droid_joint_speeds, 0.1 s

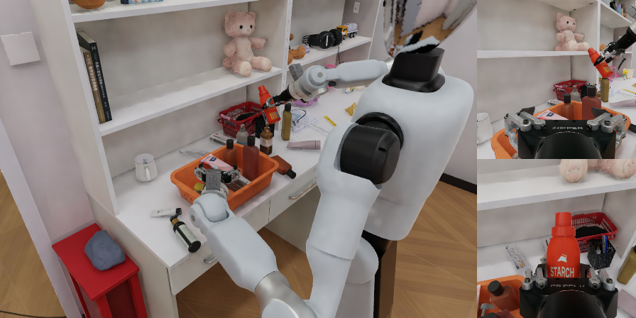R joints 11 20 -56 118 117 -11 63, 581 -335 277, 77 -17 -62, -27 -96 -6, 57. L joints 75 -56 -25 -108 -27 9 37, 496 76 228, 61 -78 -10, -79 -61 -4, 102. Camera -159 778 835, 54 -66 -53, -78 -63 0

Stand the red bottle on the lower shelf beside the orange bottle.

[0.00, 0.13, -0.01, 0.04, -0.33, 0.17, 0.03, 0.67, -0.51, -0.05, 0.34, 0.47, 0.04, -0.07, 0.36, 0.00]
